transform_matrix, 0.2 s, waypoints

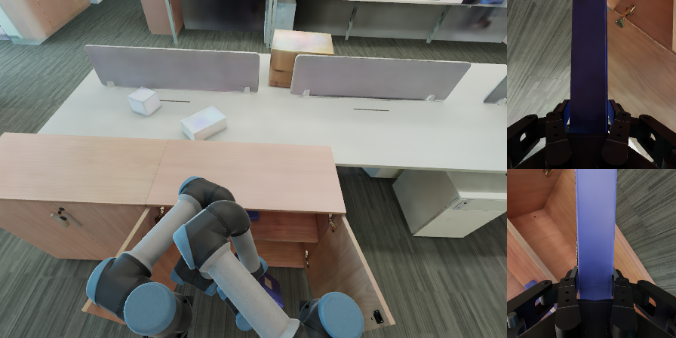R 202 -18 452, 63 -6 -77, -61 57 -54, 35. L 257 67 478, -20 -79 -58, 62 -56 54, 48. Camera -102 -4 1757, 63 0 -78, 3 -100 3
right matrix: -0.474 -0.614 0.632 0.202 -0.818 0.572 -0.059 -0.018 -0.325 -0.545 -0.773 0.452; gripper: 0.035
left matrix: 0.757 0.622 -0.201 0.257 0.254 -0.563 -0.786 0.067 -0.602 0.544 -0.584 0.478; gripper: 0.048

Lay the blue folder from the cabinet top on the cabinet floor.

right matrix: -0.476 -0.618 0.626 0.206 -0.820 0.569 -0.063 -0.022 -0.317 -0.543 -0.778 0.443; gripper: 0.020
left matrix: 0.758 0.620 -0.202 0.269 0.252 -0.564 -0.786 0.106 -0.602 0.545 -0.584 0.503; gripper: 0.085
